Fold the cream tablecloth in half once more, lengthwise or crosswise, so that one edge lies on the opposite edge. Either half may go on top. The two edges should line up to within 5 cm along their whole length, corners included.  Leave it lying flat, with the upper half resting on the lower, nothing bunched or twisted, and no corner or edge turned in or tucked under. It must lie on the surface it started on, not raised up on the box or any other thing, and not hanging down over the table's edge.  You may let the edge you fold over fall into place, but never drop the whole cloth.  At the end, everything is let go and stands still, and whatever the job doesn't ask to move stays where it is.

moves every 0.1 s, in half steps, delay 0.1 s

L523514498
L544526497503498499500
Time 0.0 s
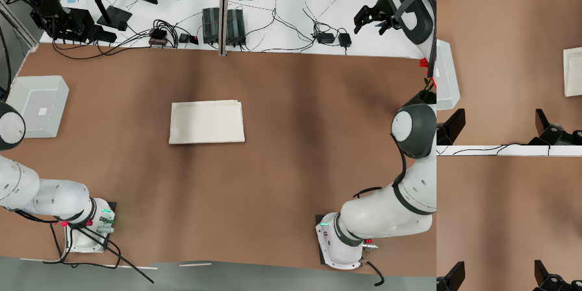C565 R632670444498599511600502498089e625627322 L363670437501600498600499492089e361622321

L569540496
L588546495506496501500
L596548487507496499500
L572534485507496499500
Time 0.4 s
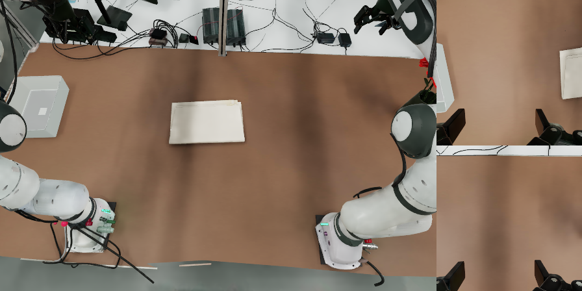C565 R632670444498599511600502498089e625627322 L374677438500600499600500492089e362621321

L567532482507496499493
L567532482507496499493
L576538482509494500500
L564530483507496499500
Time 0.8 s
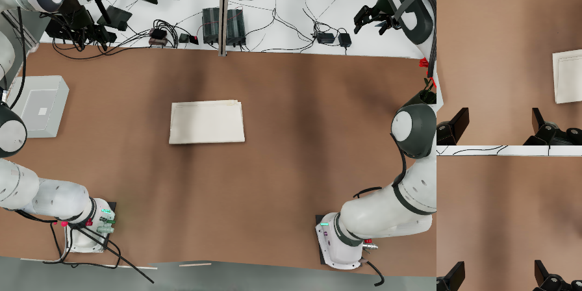C565 R632670444498599511600502498089e625627322 L384683437500600501600500493082e363621319

L567532482507496499500
L569534483507496499500
L578538483509494500500
L564530485507494499500
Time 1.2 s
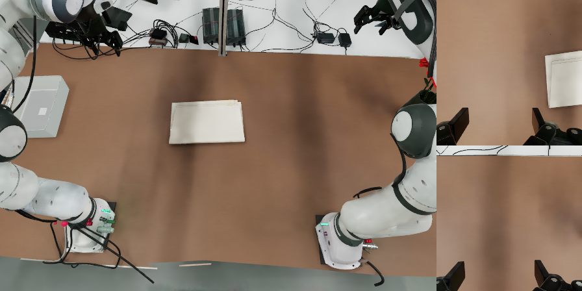C565 R632670444498599511600502498089e625627322 L393688437500600503600500493082e364621318

L566530484507494499500
L567532487507496499500
L575536488509496500500
L562530488506496501500
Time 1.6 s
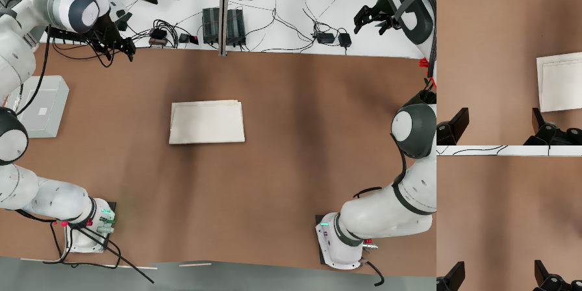C565 R632670444498599511600502498089e625627322 L405694435501600506600499494082e366621318

L564532489506496501493
L566536493508494502493
L575542497508494502495
L561536499507496504500
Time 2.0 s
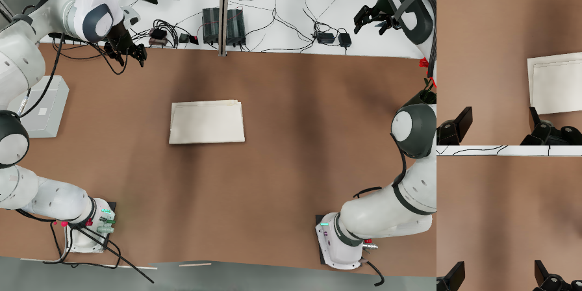C565 R632670444498599511600502498089e625627322 L413698433502600508600499495075e367621318

L564538501507496504500
L568540503507496504500
L577544503508496502500
L562534502507496504500
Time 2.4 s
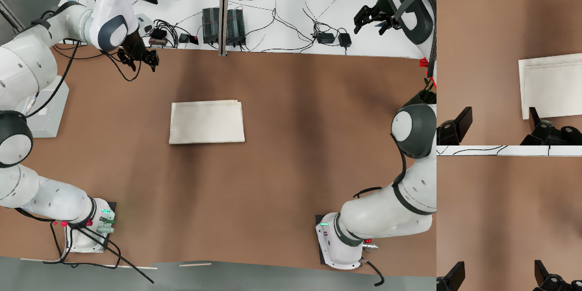C565 R632670444498599511600502498089e625627322 L425705432501599510600499496075e369622320

L564536503507496504495
L568538503508496502495
L577542503508496502495
L564534503506496501500
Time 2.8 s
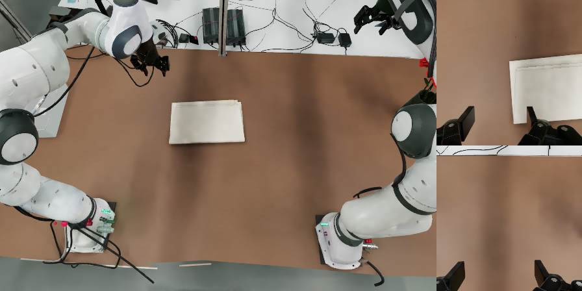C565 R632670444498599511600502498089e625627322 L435711432501599512600499497070e372623323

L566536502506496501500
L571536506508496502500
L580540506508496502500
L568530507508496502500
